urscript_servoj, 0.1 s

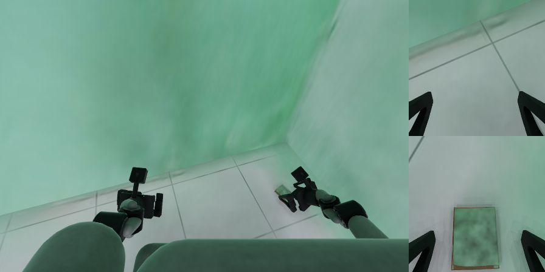R joints 17 35 -1 -91 3 11 -35, 466 -270 25, 57 41 -71, 58 -81 0, 89. L joints 44 30 14 -141 17 50 -6, 388 253 129, 67 -7 -74, -11 -99 0, 89. Torso joints 18. Base. Camera 65 60 750, 70 0 -71, 0 -100 0
servoj([0.2922, 0.6184, -0.0121, -1.5856, 0.0461, 0.1961, -0.6123]) # right
rq_move(3) # right
servoj([0.7620, 0.5231, 0.2442, -2.4687, 0.2928, 0.8733, -0.1045]) # left
rq_move(2) # left
set_torso([0.018])
set_base([0.000, 0.000, 0.0000])

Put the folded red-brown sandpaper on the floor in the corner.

servoj([0.2797, 0.6012, -0.0176, -1.5518, 0.0341, 0.1796, -0.6123]) # right
rq_move(1) # right
